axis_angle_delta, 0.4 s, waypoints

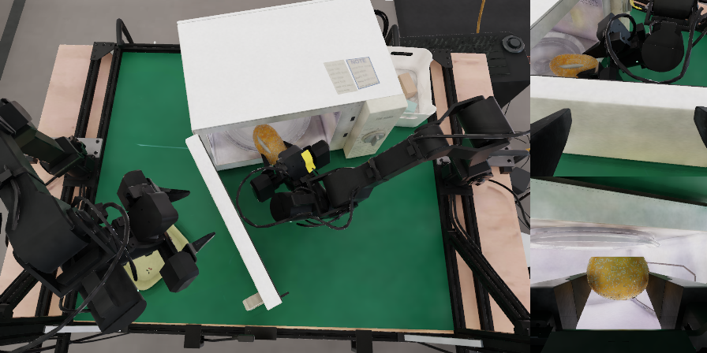R 20 -18 103, 79 51 -34, -54 84 1, 53. L -177 112 292, 46 -67 -58, -82 -57 1, 79. Camera -314 -8 886, 33 1 -94, 2 -100 -1

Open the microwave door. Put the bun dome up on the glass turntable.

right position: 5.1 2.5 -0.8; rotation: -0.17 -0.69 0.70 0.2; gripper: 5.1
left position: 0.0 0.0 0.0; rotation: 0.50 0.74 -0.44 0.1; gripper: 7.9
